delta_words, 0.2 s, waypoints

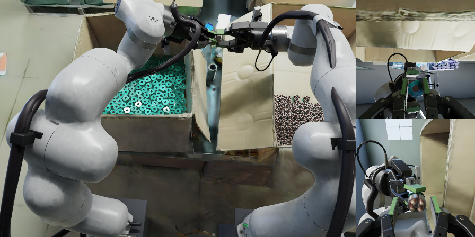R 150 745 614, -99 8 9, 8 100 0, 57. L 128 751 617, 85 52 6, -9 3 100, 28. Camera 1163, 1 92 38, 100 -1 0

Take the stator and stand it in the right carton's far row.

R right 0 tipaway 0 close 1 L left 3 up 3 near 2 tipaway 0 close 27
